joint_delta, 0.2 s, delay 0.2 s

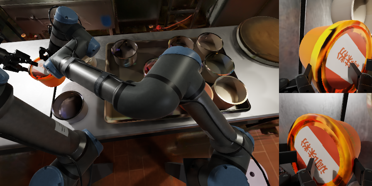R joints -34 -142 -50 -50 116 47, 530 444 186, -12 58 -80, 21 -78 -60, 62. L joints -39 -108 -92 -91 65 41, 508 545 189, 13 -53 -84, 20 -81 54, 61. Camera 78 -4 766, 44 0 -90, -1 -100 0

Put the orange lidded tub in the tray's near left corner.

R502518557430502499499 L498522561414498499501
